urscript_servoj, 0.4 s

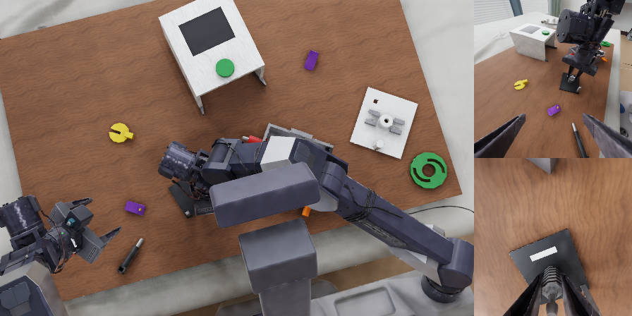R joints 55 145 -118 38 -15 144, 280 89 52, 2 22 -97, -100 10 0, 20. L joints 12 79 -35 7 -41 63, 266 274 190, 27 -55 -79, -85 -52 7, 77. Camera 136 39 1342, 15 -4 -99, -28 -96 0
servoj([0.9633, 2.5298, -2.0612, 0.6651, -0.2652, 2.5157]) # right
rq_move(200) # right
servoj([0.2075, 1.3776, -0.6033, 0.1226, -0.7217, 1.0993]) # left
rq_move(46) # left

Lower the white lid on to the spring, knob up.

servoj([0.9636, 2.5300, -2.0680, 0.6770, -0.2641, 2.5126]) # right
rq_move(155) # right
rq_move(45) # left
